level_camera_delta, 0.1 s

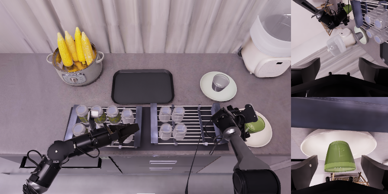R 433 784 316, 69 71 14, -15 -5 99, 84. L -55 559 219, 89 19 42, -35 86 36, 83. Camera 859, -1 86 51, 100 1 0

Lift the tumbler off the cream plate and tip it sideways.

R509497500496499493501 L500500500500500500501
